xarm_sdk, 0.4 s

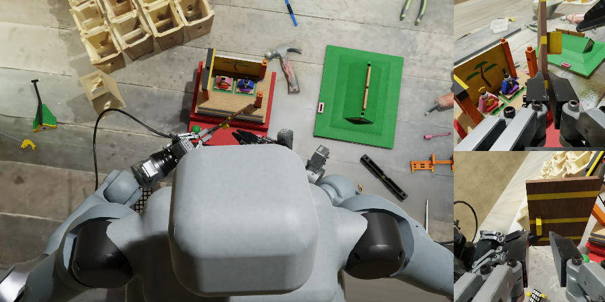R 271 -20 292, 58 78 -23, 48 -56 -68, 21. L 292 41 261, 55 -80 -23, -83 -53 -14, 5. Camera 13 18 1544, 17 -1 -99, -3 -100 0
right.set_servo_cartesian([271.3, -19.9, 292.0, -108.8, -44.1, -23.4])
right.set_gripper_position(178)
left.set_servo_cartesian([291.9, 41.0, 261.3, -149.6, -74.4, -86.8])
left.set_gripper_position(41)

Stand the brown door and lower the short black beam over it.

right.set_servo_cartesian([273.9, -15.4, 289.2, -109.0, -44.1, -23.8])
right.set_gripper_position(165)
left.set_servo_cartesian([292.9, 41.3, 261.6, -149.2, -74.3, -87.1])
left.set_gripper_position(0)
